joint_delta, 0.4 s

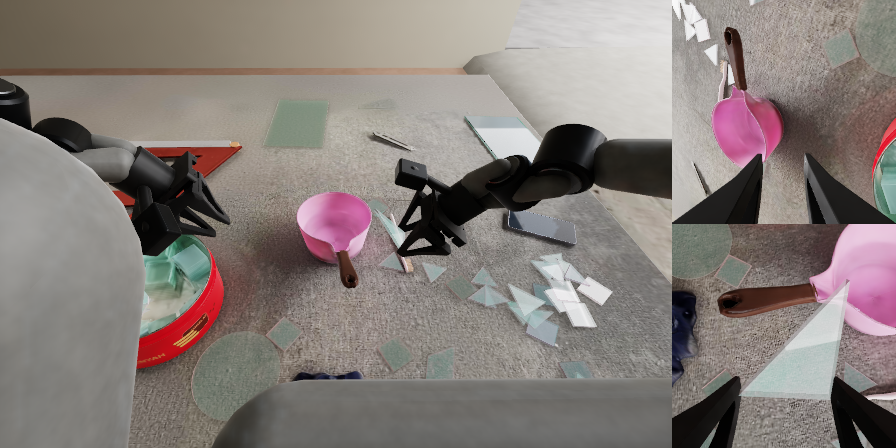R joints -59 61 -71 -116 41 25 -37, 431 -59 188, 4 64 -77, 98 -16 -8, 56. L joints -50 89 -51 -111 -23 -58 -32, 395 228 261, 9 -55 -83, -33 77 -54, 26. Torso joints 667. Base. Camera 62 59 603, 70 -1 -72, -1 -100 0

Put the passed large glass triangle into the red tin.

R514499502469503451517495 L474449507480535507440501
